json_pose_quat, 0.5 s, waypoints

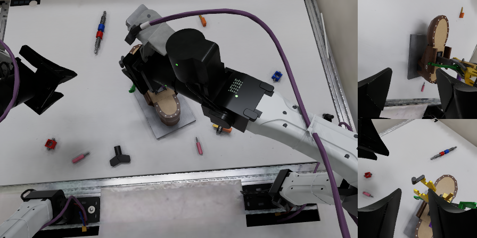R 276 53 316, 61 75 -25, 77 -63 -1, 42. L 283 235 233, 69 -24 -68, 39 -68 63, 71. Camera -30 -28 804, 33 -1 -94, -7 -100 -1
{"right": {"position": [0.276, 0.053, 0.316], "rotation": [0.267, -0.715, -0.335, -0.552], "gripper": 0.042}, "left": {"position": [0.283, 0.235, 0.233], "rotation": [0.251, 0.862, 0.314, 0.309], "gripper": 0.071}}

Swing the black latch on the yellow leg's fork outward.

{"right": {"position": [0.280, 0.064, 0.312], "rotation": [0.290, -0.692, -0.360, -0.555], "gripper": 0.043}, "left": {"position": [0.277, 0.259, 0.224], "rotation": [0.190, 0.866, 0.322, 0.333], "gripper": 0.072}}
